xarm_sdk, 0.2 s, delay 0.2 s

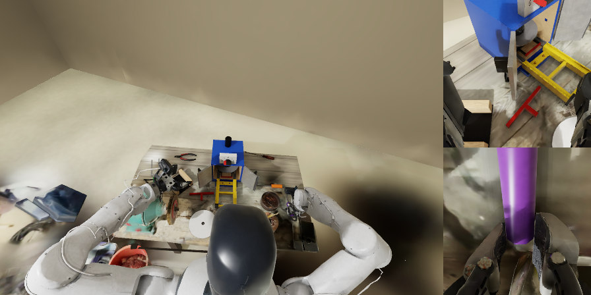R 425 -355 22, 10 0 -100, 4 -100 1, 24. L 457 242 296, 73 -64 -24, -66 -75 0, 99. Camera -42 31 1106, 65 4 -76, 9 -100 2
right.set_servo_cartesian([425.4, -354.6, 22.2, 179.7, -5.7, 2.6])
right.set_gripper_position(171)
left.set_servo_cartesian([456.7, 241.9, 295.7, -179.1, -76.1, -42.5])
left.set_gripper_position(701)

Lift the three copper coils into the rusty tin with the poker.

right.set_servo_cartesian([421.9, -305.8, 83.7, 188.9, -7.9, -1.4])
right.set_gripper_position(0)
left.set_servo_cartesian([456.7, 242.1, 295.6, -179.1, -76.1, -42.5])
left.set_gripper_position(706)
